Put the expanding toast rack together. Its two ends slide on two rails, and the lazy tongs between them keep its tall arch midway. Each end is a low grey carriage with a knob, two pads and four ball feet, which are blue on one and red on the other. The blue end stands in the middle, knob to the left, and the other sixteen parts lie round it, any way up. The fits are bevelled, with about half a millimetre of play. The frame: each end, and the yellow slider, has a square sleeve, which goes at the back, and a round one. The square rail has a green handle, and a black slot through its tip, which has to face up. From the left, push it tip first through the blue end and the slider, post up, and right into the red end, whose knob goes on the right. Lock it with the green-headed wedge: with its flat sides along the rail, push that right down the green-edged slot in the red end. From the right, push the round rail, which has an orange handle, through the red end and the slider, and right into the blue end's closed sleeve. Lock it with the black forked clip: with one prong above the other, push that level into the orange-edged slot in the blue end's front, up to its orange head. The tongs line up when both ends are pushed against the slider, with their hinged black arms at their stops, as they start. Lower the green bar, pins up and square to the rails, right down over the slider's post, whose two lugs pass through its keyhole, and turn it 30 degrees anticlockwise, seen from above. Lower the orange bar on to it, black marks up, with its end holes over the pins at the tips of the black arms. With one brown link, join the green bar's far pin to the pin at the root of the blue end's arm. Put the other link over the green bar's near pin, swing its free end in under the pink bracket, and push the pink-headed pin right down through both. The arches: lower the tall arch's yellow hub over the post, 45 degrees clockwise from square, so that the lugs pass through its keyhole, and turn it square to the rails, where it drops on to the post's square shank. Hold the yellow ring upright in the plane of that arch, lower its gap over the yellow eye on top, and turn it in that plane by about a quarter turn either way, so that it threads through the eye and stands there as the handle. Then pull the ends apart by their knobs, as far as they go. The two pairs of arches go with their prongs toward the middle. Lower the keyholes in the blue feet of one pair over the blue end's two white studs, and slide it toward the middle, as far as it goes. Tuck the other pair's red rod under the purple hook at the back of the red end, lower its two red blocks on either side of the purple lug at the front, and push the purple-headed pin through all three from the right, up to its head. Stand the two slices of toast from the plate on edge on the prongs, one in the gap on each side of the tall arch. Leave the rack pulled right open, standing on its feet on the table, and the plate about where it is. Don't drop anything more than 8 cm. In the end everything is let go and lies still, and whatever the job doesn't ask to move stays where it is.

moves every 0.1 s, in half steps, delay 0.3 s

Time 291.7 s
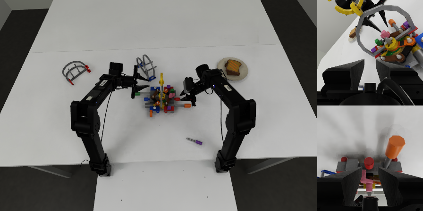C561 R527714381436577500499499400030 L484696392591539516486563424026

L477524481457486514500
L477534479457486514500
L477540477457486516500
L479546477461486514500
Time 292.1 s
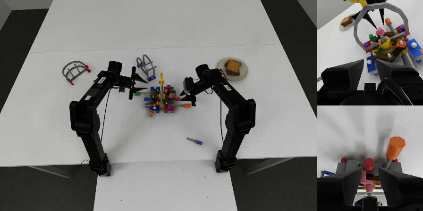C561 R527714381437577500499499400030 L480699389585551512490538408026

L483544479467488512500
L485540481471492511500
L491528488480494507500
L490522490486496505500
